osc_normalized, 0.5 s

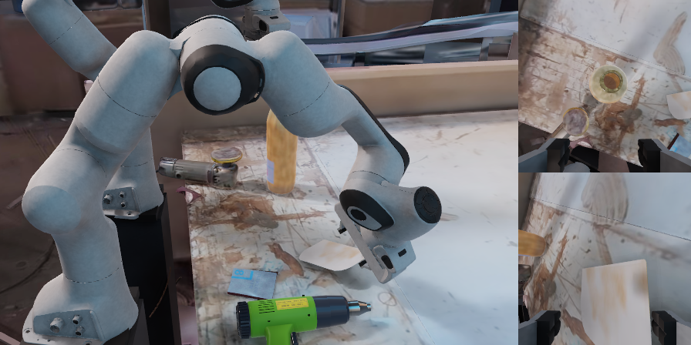R 546 -96 78, -29 59 -75, 47 -60 -65, 77. L 359 281 382, 2 0 -100, 45 -89 1, 55. Camera 283 -1026 781, 4 88 -48, 100 -5 0

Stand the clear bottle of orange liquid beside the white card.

[0.080, -0.105, -0.090, -0.049, -0.035, 0.006, -1.00, 0.149, 0.045, -0.050, 0.000, 0.000, 0.000, -0.42]
